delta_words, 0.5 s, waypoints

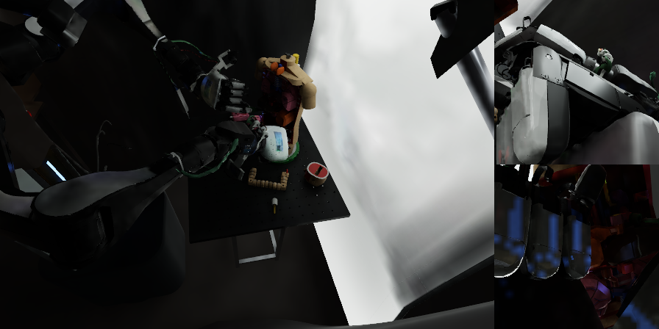R 17 518 538, -19 18 97, -96 -26 -14, 51, tips 50 118 76, 54 43 81, 28 80 14, 41 79 -2, 54 79 -14. L -8 465 617, 55 79 -26, 25 -46 -85, 13, tips 39 -93 72, 38 -53 73, 23 -73 15, 37 -72 0, 52 -72 -12. Camera 630, -1 76 65, 100 2 0

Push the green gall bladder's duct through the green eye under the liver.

R up 1 tipaway 0 open 6t500500500i500501500 L right 4 down 1 away 1 tipaway 0 close 13i500500500l500500500
